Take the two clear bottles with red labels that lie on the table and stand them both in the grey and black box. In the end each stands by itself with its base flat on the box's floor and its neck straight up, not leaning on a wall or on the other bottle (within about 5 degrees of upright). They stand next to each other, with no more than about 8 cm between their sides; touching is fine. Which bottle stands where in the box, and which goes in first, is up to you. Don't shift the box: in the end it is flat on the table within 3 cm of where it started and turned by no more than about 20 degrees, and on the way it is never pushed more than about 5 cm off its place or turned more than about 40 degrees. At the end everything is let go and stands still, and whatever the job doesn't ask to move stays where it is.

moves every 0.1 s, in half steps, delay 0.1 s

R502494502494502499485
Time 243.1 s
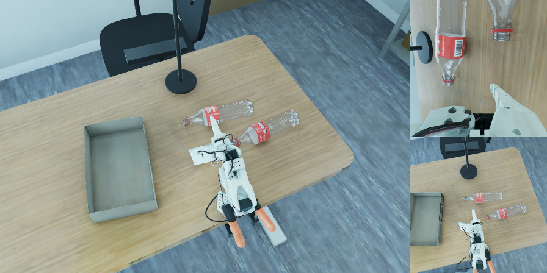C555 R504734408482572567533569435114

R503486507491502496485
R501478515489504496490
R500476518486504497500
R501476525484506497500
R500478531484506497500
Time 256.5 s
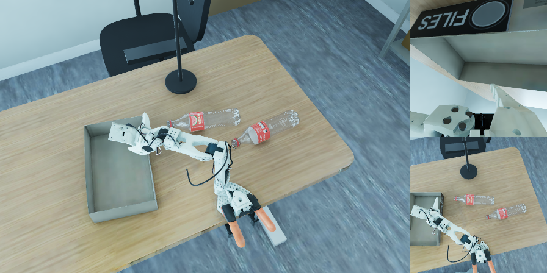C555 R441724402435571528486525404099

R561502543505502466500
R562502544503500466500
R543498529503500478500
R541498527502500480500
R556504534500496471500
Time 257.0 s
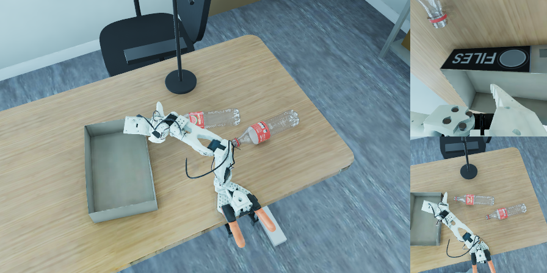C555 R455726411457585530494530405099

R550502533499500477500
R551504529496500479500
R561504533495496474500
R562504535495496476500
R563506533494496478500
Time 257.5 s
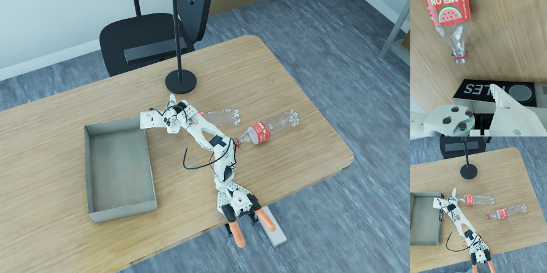C555 R470727420478594527504528404099

R563506531492496480500
R557504528491498482500
R543502521494498489500
R532510515492498490500
R526516512490498490500
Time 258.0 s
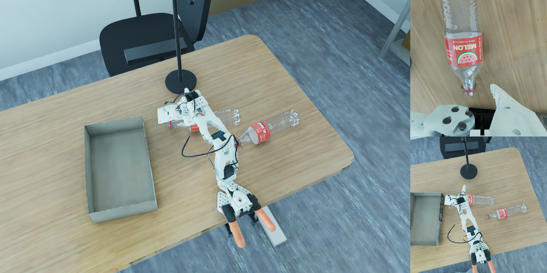C555 R482730426491598520509521403099

R523516509489498492500
R519510506493498494500
R515508505495498495500
R513506505495498495500
R514506503493498494500
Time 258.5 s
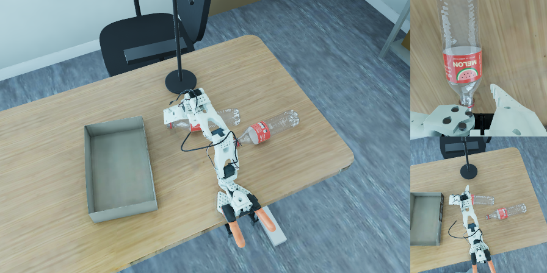C555 R486733427496599514511514402099

R513506505495498497500
R513508505495498497500
R509502504
R506498501
R502496500
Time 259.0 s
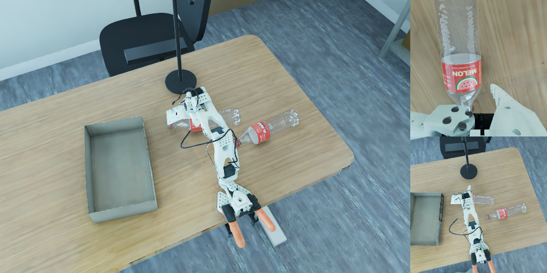C555 R488735428499600509512510401099

R504498501
R504498501
R504498501
R504498501
R502498498
R504498499
R504496501
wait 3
R503526505493498496500
R500556508485498493500
R500564508489498494500
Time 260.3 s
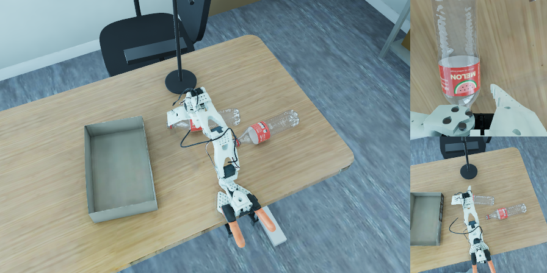C555 R489739428501600504512504401099

R500560510
R500548508
R502534509
R500520512500500500491
R499512514502500500491
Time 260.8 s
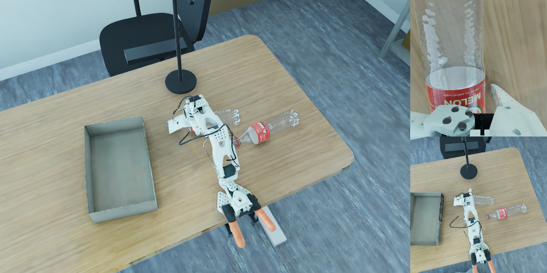C555 R489751431503600501513500401097

R500506510504500501460
R499500504502500500460
R499500504502500500460
R502504500500500500460
R502504498498500500460
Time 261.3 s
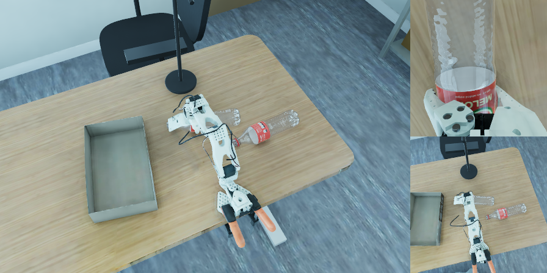C555 R488751432502600503513503401068

R500502500500500500460
R501490496
R503478495
R506466491
R504454489
R506452491
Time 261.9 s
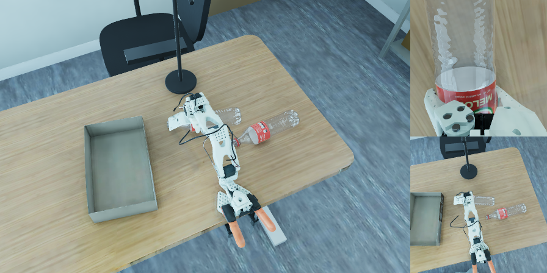C555 R489746430503600501512500401067

R504452493505498503490
R500470498505498503490
R502490500
hold
hold
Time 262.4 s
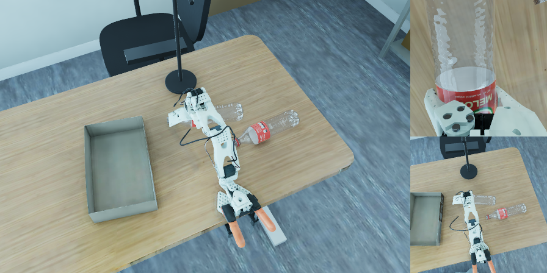C555 R489740429502600503513503401067

R475484491507502504490
R450470484514502509490
R456476485512500509490
R459480481512500511490
R448470477515504515490
R438466473515500517490
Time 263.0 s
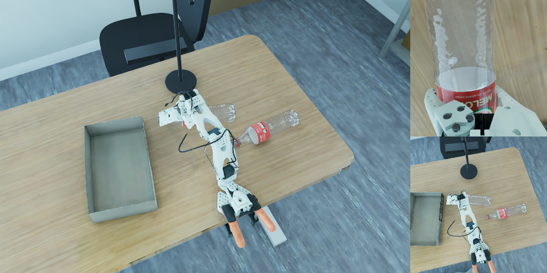C555 R481734426495599513510513401067

R441466471516500520490
R441464469516502524490
R445464470514500523490
R442462465513500527490
R435454458513500535490
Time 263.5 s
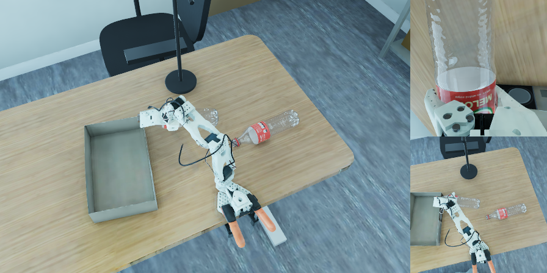C555 R465725418475593526504528404067

R436452454513496537490
R442454455509496537490
R445456458506496538490
R447454458506496540490
R453454460502496539490
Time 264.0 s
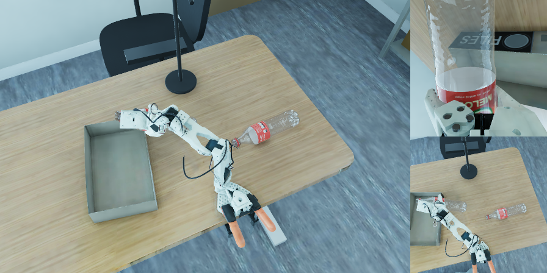C555 R451714408448579532497536407067

R455456460501494537490
R457454462500494539490
R459454463500492539490
R461458463498494540490
R461462463496494540490
